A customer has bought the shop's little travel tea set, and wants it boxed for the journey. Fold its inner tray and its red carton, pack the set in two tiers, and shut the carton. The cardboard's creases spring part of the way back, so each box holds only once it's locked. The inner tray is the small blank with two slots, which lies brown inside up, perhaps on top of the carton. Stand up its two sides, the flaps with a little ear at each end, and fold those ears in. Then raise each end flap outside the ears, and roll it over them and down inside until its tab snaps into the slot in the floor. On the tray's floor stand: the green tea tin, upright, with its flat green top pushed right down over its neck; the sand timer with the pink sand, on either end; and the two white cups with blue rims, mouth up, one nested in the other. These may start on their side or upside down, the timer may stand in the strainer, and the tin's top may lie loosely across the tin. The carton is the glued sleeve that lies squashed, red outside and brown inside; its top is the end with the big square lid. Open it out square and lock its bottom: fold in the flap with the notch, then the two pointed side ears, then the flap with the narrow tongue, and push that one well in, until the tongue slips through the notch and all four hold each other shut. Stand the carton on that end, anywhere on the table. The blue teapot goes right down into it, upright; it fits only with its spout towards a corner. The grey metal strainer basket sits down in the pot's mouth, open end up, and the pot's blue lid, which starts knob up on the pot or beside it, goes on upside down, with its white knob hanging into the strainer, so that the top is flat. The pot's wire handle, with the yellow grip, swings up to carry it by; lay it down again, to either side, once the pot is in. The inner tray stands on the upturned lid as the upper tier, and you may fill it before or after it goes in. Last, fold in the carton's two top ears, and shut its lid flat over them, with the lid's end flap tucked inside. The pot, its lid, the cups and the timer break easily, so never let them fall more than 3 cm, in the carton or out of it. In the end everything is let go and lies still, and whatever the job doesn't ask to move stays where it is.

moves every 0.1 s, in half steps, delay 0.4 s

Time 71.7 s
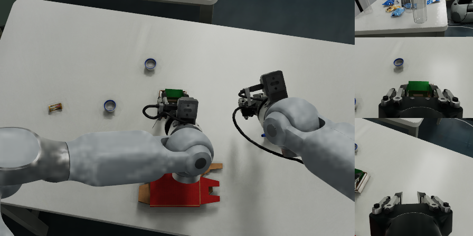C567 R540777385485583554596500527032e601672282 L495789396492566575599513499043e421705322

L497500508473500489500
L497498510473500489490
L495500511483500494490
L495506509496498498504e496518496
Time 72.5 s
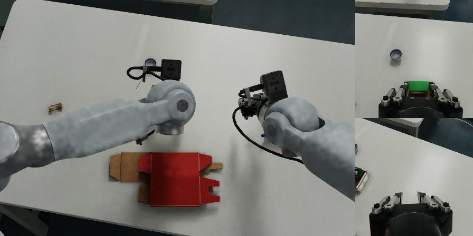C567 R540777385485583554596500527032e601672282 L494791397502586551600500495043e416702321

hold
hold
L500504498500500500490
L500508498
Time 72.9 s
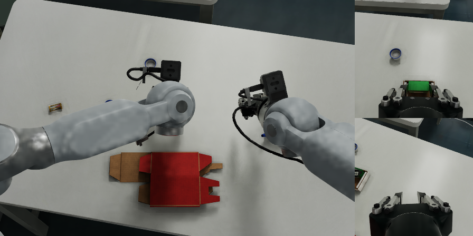C567 R540777385485583554596500527032e601672282 L494792397503586551600500495043e415704321

L500504500500500500514
L500502500
L500500500
L498496500498500500496
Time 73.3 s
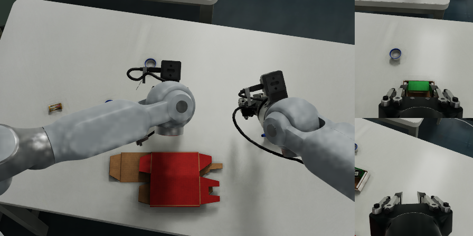C567 R540777385485583554596500527032e601672282 L494792397503586551600500495043e415704321

L498468500498500500494
L500440502500500500495
L486426499504506498500e459478496
L469434487504514498500e432478487
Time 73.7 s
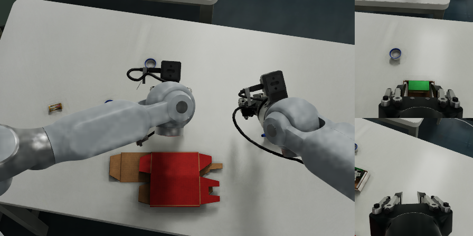C567 R540777385485583554596500527032e601672282 L494792397503586551600500495055e415704321

L442468486504522498500
L439490490506528495500
L439504492504524498500
L439510488504524498495
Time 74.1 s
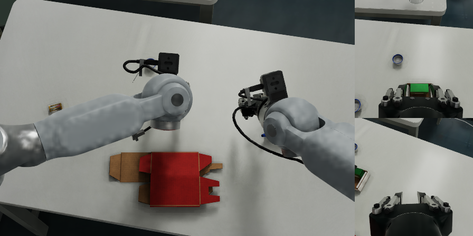C567 R540777385485583554596500527032e601672282 L492782396504586550600500492050e410701320

L437506490506528497495
L433508492504522498500e430470463
L437508492502522498500e438464462
L435504492504526498500
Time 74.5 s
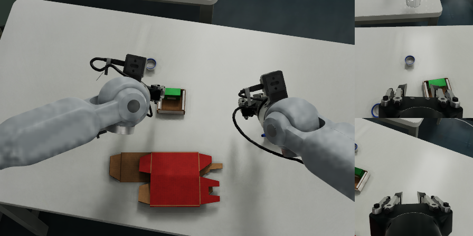C567 R540777385485583554596500527032e601672282 L480780395516584552597497474049e392698314

L431508493504520500500
L431510493504522500500
L437508488504528498500e454466458
L431508495504520498500e462462465
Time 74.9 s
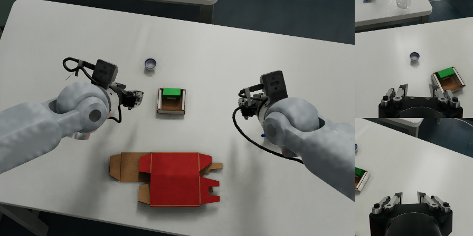C567 R540777385485583554596500527032e601672282 L469781394528582550590496457046e378694306

L430506499504520498494
L427508495504526498494
L426508499504520500500
L428508499504520498500
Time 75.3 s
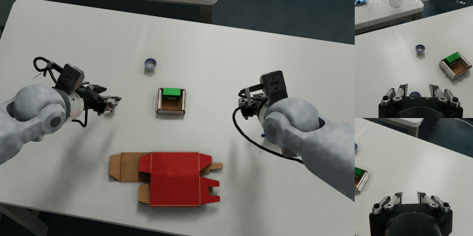C567 R540777385485583554596500527032e601672282 L457783392539580547581495441046e368690297

L431506497506526495500
L426508501504518500500
L426510499504520500500
L431506497506526497500
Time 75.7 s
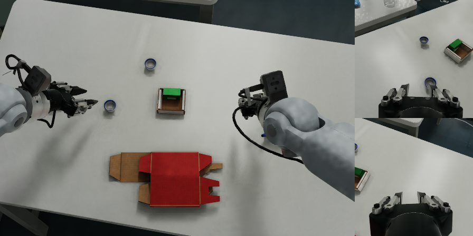C567 R540777385485583554596500527032e601672282 L445784390548577541569496428041e362687291

L426510501504518500500
L426510501504520498495
L431510497504524498495
L428514501504518500500
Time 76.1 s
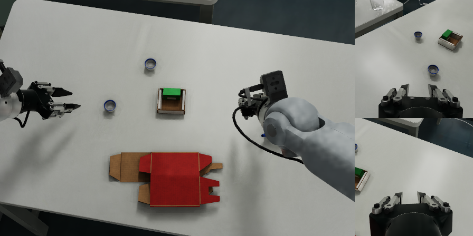C567 R540777385485583554596500527032e601672282 L433785389558574534554497416041e359687287

L456510502502508500500
L468508499500508500500
L472504497502512500500
L464506500502510500500
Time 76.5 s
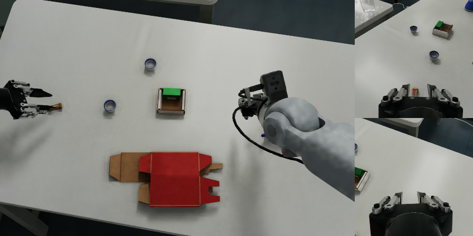C567 R540777385485583554596500527032e601672282 L420785388564572526539498408037e359688287

L470508499500508500500
L478506500500506500500
L482502502502506500500e502516502
L482502502e502516502
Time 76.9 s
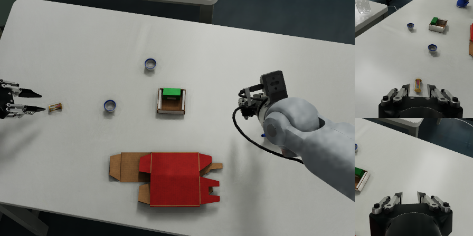C567 R540777385485583554596500527032e601672282 L414786387567571522532499405036e360690289

L484500502502504500500
L484500500502506500500
L490500503
L494502503
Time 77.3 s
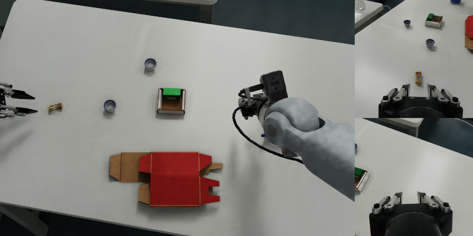C567 R540777385485583554596500527032e601672282 L410787387568571519527500404036e361692290

hold
hold
hold
hold
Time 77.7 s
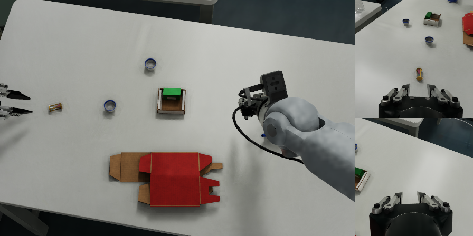C567 R540777385485583554596500527032e601672282 L407788386568571518524501403036e362693291

L520514504
L535528505500496498500
L538530502
L530526499
L524520504
L520518502
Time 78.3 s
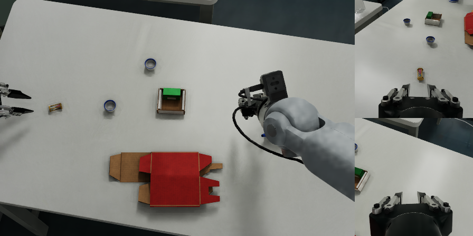C567 R540777385485583554596500527032e601672282 L408789387568570519525501403036e363694292

L514514501
L512512503
L512512503
L512512503
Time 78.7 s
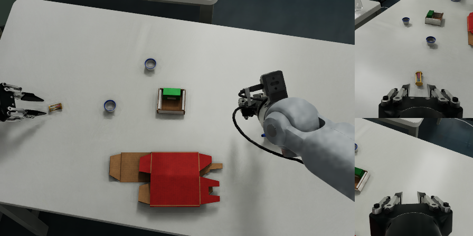C567 R540777385485583554596500527032e601672282 L414794388569570519526500403036e364696293

L508512503
L508510503
L504504504500498500473
L502500502500498500473
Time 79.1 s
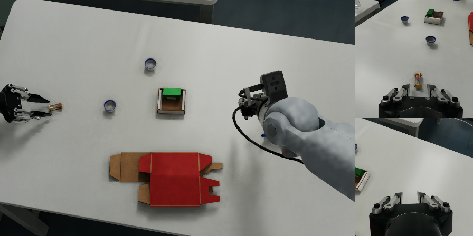C567 R540777385485583554596500527032e601672282 L417797388569570519526500403036e365697295

L500500500500498500481
L500500500500500500493
L498500500500500500493
L498500500500500500493
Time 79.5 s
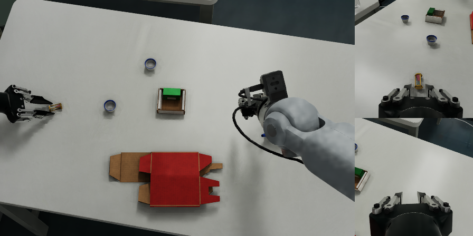C567 R540777385485583554596500527032e601672282 L418798389569570519526500404023e366698295

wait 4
L500468500
L500436500
L502418504
L506422501
L526452499509512509490
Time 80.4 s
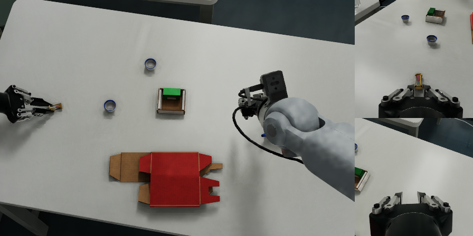C567 R540777385485583554596500527032e601672282 L418797388569570519527500404017e366697295

L542480500518522520490
L558496496518528524490
L560496494518528522490e509490509
L554496497518526522490e507492509
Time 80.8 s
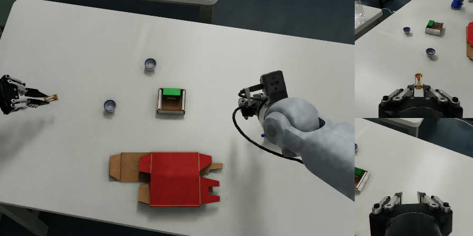C567 R540777385485583554596500527032e601672282 L418784389568571520526502404017e363691292

L556496499520526522490
L556498499520526524490
L558498496518526524490
L554500495518526524490
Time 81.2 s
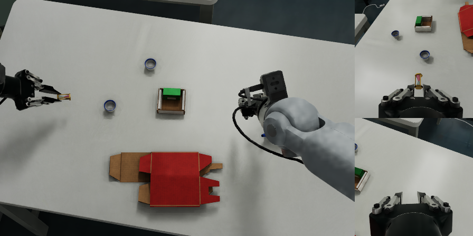C567 R540777385485583554596500527032e601672282 L427783389559579518507517402017e364686293

L554498497518528524490
L554500497518526522490
L554500499518526522490e524490522
L552500495518526524490
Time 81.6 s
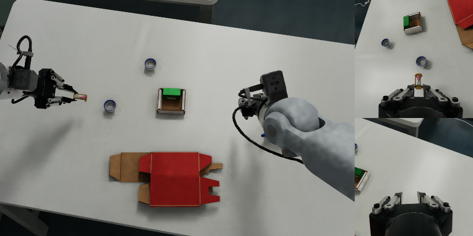C567 R540777385485583554596500527032e601672282 L438783390548585521486531406017e367683296

L554496497518526524490
L556496497520528524490
L552500499520526524490
L552502497518526524490
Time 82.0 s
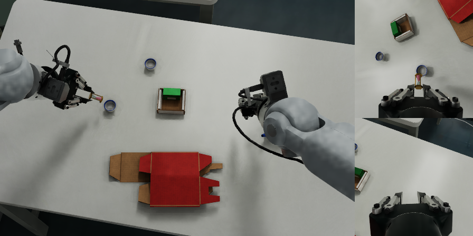C567 R540777385485583554596500527032e601672282 L447783390537590525464538415017e372680301

L552500497518526524490
L550500497518526524490
L550500497518526524490e543492526
L552500497518526524490e547494526
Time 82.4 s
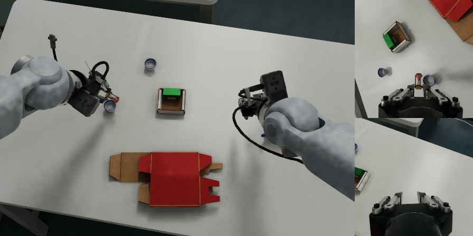C567 R540777385485583554596500527032e601672282 L457782390526591532443542429017e379676306

L554500497518526522490
L554502497518526524490
L546500500520526524490
L550500499520526524490
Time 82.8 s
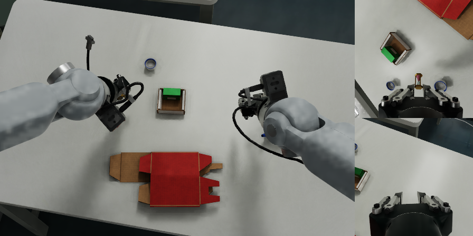C567 R540777385485583554596500527032e601672282 L467782391517590541424538447017e388673311

L548502497518524524490
L550500497519526526490
L546498500521526526490
L528500499512516515490e531506509
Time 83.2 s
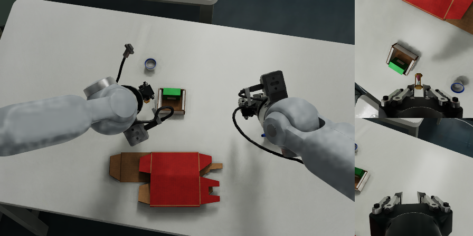C567 R540777385485583554596500527032e601672282 L478782391511586551411531467017e400670316

L524502500509512513490e521512508
L524502504511514513490
L536500498511516513490
L516502498507508509490
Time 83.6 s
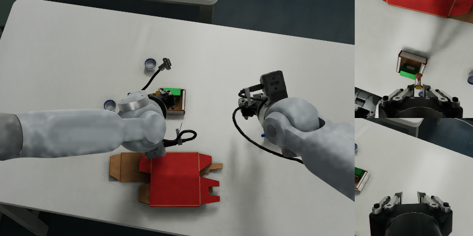C567 R540777385485583554596500527032e601672282 L487781391506580560403518486017e413668319

L512502499507508507490e507516505
L512500503507508509490e502522504
L516504496505508508490
L520500500507508505490
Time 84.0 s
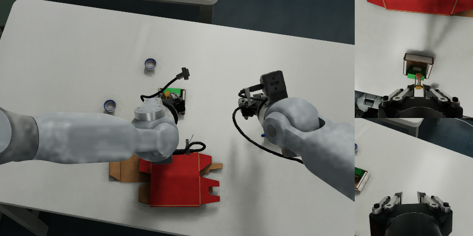C567 R540777385485583554596500527032e601672282 L492782391505576565401510496017e418669321

L516498500507508507490
L514500501505508508490e504520504
L510500501505506506490e494526505
L504504500
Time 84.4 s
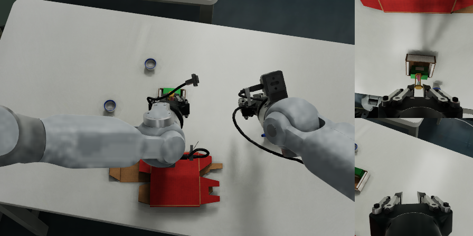C567 R540777385485583554596500527032e601672282 L495781391505573568400505502017e420672321

hold
hold
hold
hold
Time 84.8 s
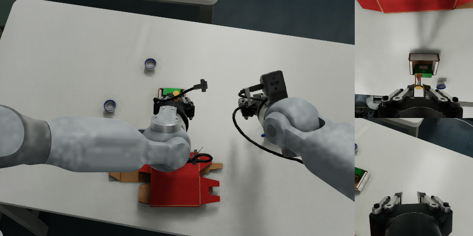C567 R540777385485583554596500527032e601672282 L497781391505571570400500506017e421674322

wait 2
L498500504
L497500508
L499506506
L500510502e488528503
L500524500e488542503
L500534498
L500532498
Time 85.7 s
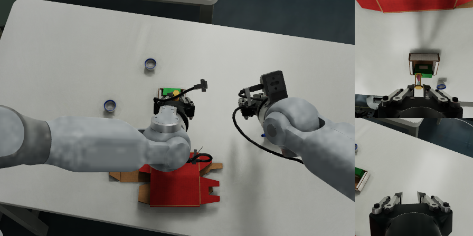C567 R540777385485583554596500527032e601672282 L497782392505571570400500506017e420675322

L500520500
L504516504e496532502
L507514505e496536500
L508516503
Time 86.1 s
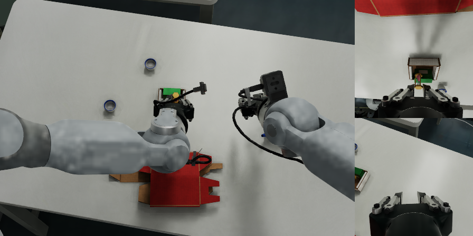C567 R540777385485583554596500527032e601672282 L497786392505571570400501506017e419681323

L504512504
L504514502
L504514500e496528498
L502510500e494524499
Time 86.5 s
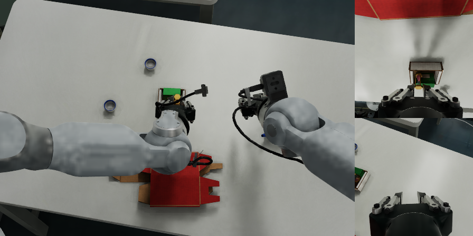C567 R540777385485583554596500527032e601672282 L498789393505571570400500506017e419686323

L500506498
hold
hold
L500498502500500500508
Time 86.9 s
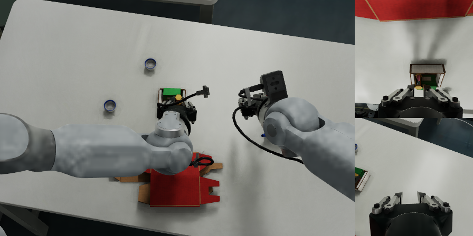C567 R540777385485583554596500527032e601672282 L499791393505571571400500507017e419689323

hold
L500498500500500500514
hold
L500472500e484502498
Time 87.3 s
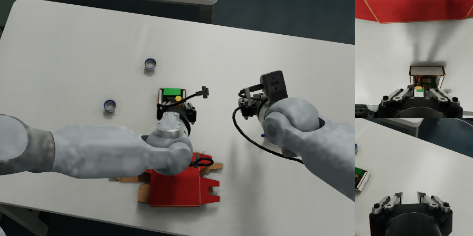C567 R540777385485583554596500527032e601672282 L499792393505571570400501506017e418690323

L500444500500500500494e476490496
L497434490497494494492
L492438481493490493494
L483466486487482485500
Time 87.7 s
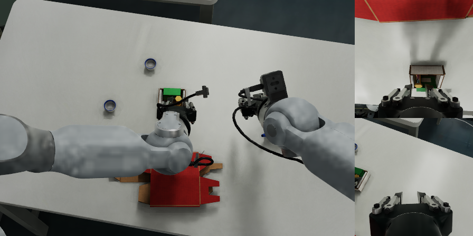C567 R540777385485583554596500527032e601672282 L498791393505571570400500506028e418689323

L475488494484476481500e463516492
L466502497484472479500e461526490
L467506495482472480500
L468502499482474480505
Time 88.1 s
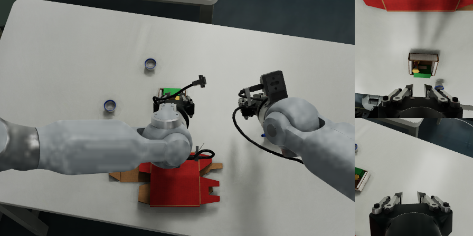C567 R540777385485583554596500527032e601672282 L496780391503573568400504500023e412687322

L470500501484472479505
L468502499484472479505
L470504497482472480500
L466504499482472480500
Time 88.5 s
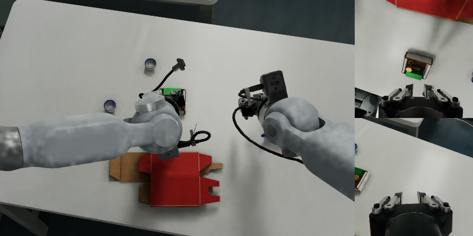C567 R540777385485583554596500527032e601672282 L490780390502581559403516481023e405690320

L466504501482472480500
L466504499482472480500
L466502499482472480500
L466502499482472480506
